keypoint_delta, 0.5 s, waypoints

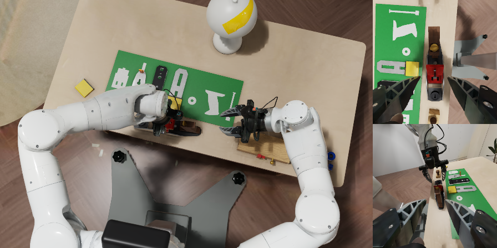R 113 1209 259, -85 53 6, 20 20 96, 49. L -82 1304 290, 14 99 -1, -18 2 -98, 61. Camera 1413, -1 98 21, 100 1 0

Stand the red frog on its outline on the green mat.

R500500500499499496501501504 L506549497497499494499500502
